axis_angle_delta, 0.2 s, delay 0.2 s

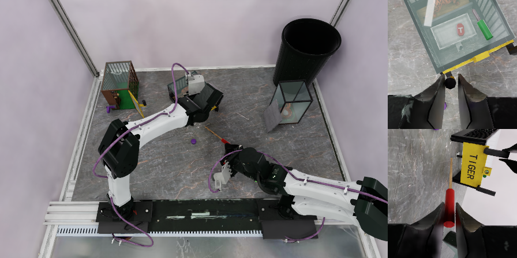R 214 -92 125, 62 63 -47, 39 27 88, 13. L 388 27 165, 81 13 -58, 16 -99 0, 15. Camera -176 1 949, 50 4 -86, 0 -100 -4

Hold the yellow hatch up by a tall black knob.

right gripper: 0.0
left position: -0.1 0.1 -4.6; rotation: -0.26 0.59 -0.76 0.2; gripper: 0.0
